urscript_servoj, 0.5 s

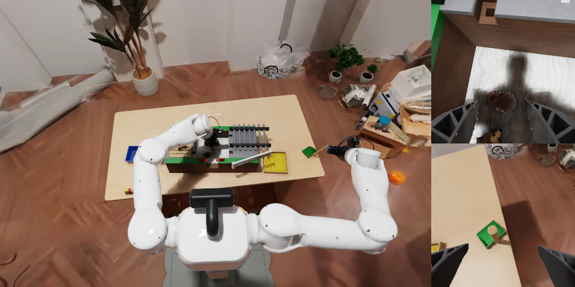R joints -23 10 6 -80 94 34 16, 411 -596 188, 66 2 -75, -15 -97 -16, 74. L joints 1 -79 29 -55 -59 28 -37, 552 -20 79, 17 -33 -93, -98 -12 -14, 44. Camera -173 -20 1273, 52 0 -86, -4 -100 -2
servoj([-0.4005, 0.1677, 0.0977, -1.4031, 1.6399, 0.5986, 0.2724]) # right
rq_move(27) # right
servoj([0.0214, -1.3838, 0.5036, -0.9649, -1.0254, 0.4835, -0.6518]) # left
rq_move(120) # left

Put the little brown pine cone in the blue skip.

servoj([0.0566, -1.4204, 0.5114, -0.9005, -1.0172, 0.4600, -0.6559]) # left
rq_move(122) # left
